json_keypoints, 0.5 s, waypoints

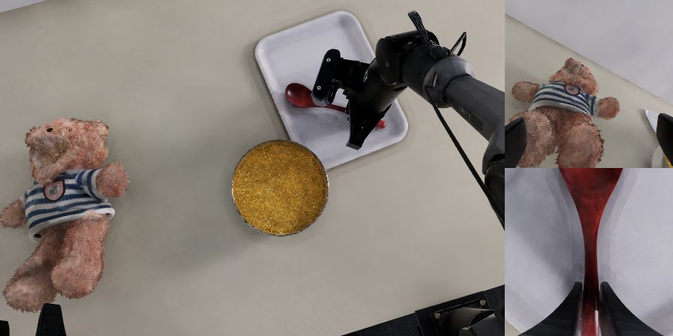R 372 -256 24, 4 6 -100, 81 -59 -1, 12. L 177 260 192, 96 -17 -25, 0 -83 56, 99. Camera 153 -9 798, 22 -7 -97, -27 -96 1
{"right": {"points": [367.8, -263.0, 143.8, 359.2, -246.2, 24.2, 385.2, -265.2, 24.0]}, "left": {"points": [62.0, 280.0, 221.5, 176.6, 210.5, 225.3, 176.7, 309.7, 158.8]}}

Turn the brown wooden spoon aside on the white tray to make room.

{"right": {"points": [362.5, -266.4, 140.5, 358.0, -253.5, 20.8, 374.8, -264.4, 20.7]}}
